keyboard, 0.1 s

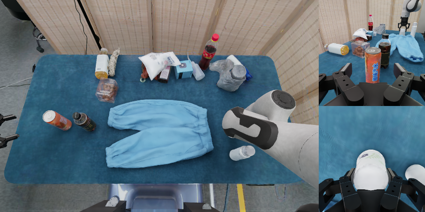R 367 782 205, 1 100 0, 16 0 -99, 58. L -583 676 182, 88 24 40, 41 0 -91, 78. Camera 847, 0 93 37, 100 0 0

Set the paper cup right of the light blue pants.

R> a1 r1 w1 x1
